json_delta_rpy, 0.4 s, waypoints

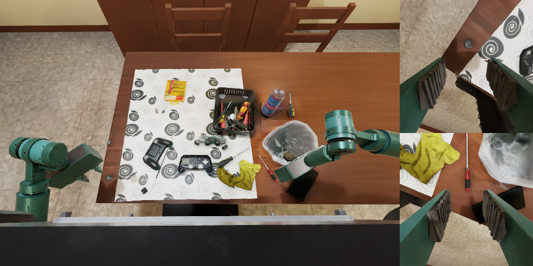R 218 -319 146, 5 1 -100, 45 -89 1, 36. L 210 401 147, 0 -1 -100, 61 -79 1, 46. Base. Head 0 66. Camera 64 3 855, 40 0 -92, -1 -100 0

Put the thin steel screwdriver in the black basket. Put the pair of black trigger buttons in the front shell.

{"right": {"position": {"x": -0.1, "y": -0.2, "z": -52.6}}, "left": {"position": {"x": -1.8, "y": 0.8, "z": -53.1}, "rotation": {"roll": 0.1, "pitch": 0.4, "yaw": 0.0}}, "base": {"forward": -0.2, "left": 0.0, "turn_left": 0.0}}
